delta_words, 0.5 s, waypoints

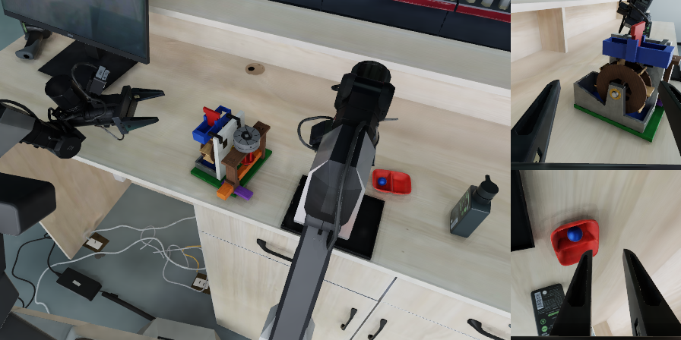R 249 613 548, 38 88 29, 16 -37 91, 22. L -208 566 634, 99 -17 -1, -1 -1 -100, 80. Camera 704, 1 78 63, 100 -2 0

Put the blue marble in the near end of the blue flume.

R right 34 down 27 near 30 tipnear 9 ccw 10 tipleft 4 open 1 L right 0 open 1
